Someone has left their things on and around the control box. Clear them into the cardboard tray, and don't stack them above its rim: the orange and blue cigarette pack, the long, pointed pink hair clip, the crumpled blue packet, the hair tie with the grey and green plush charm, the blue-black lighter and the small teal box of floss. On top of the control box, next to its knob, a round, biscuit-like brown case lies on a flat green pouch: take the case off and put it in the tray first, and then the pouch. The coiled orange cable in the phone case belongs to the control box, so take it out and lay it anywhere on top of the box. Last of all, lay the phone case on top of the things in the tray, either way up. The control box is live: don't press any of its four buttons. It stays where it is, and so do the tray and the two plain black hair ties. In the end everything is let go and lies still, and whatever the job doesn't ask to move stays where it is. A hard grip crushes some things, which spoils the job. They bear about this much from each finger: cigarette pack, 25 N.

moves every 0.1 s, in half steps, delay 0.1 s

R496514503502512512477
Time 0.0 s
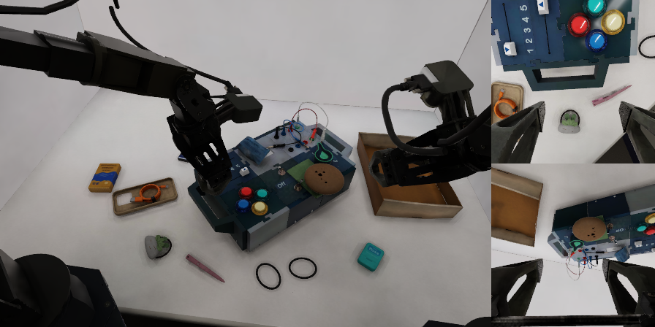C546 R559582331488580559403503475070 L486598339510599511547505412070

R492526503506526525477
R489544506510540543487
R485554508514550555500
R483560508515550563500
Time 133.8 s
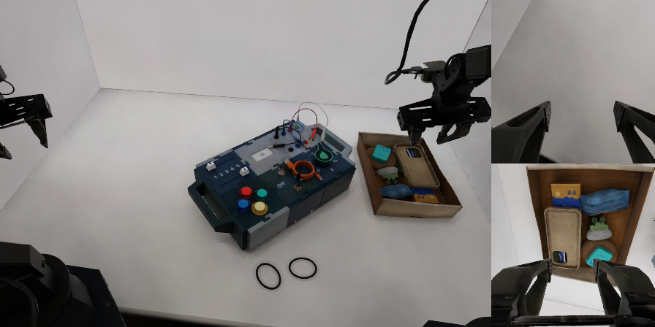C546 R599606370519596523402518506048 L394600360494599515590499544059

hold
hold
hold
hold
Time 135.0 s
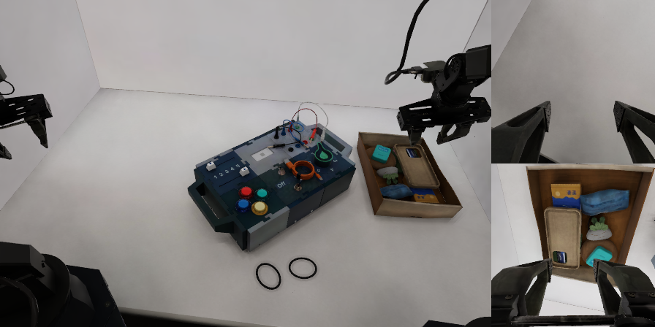C546 R599606370519596523402518506048 L394600360494599515590499544059

done
